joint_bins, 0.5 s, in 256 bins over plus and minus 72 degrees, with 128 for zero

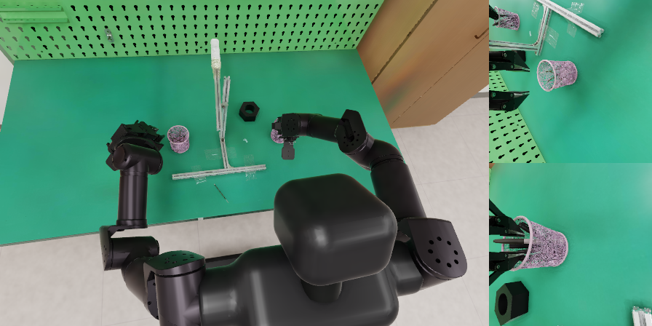R joints -80 -11 141 -48 29 -10 29, 631 -209 107, 49 -19 -85, 15 98 -14, 23. L joints -22 29 -9 -86 155 -40 66, 574 318 205, 49 -37 -79, 75 65 16, 29. Camera 7 184 1154, 40 -17 -90, -15 -98 11

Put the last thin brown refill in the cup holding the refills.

128 127 127 128 129 128 129 53 128 128 128 128 128 128 128 67
